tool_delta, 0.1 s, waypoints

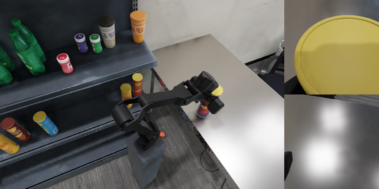R 607 592 132, 59 67 45, 60 0 -80, 86. L 329 698 492, 73 55 40, 49 -1 -87, 63. Camera 1139, 0 82 57, 100 0 0

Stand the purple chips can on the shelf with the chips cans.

R500500499500500500501 L502464467511501493495
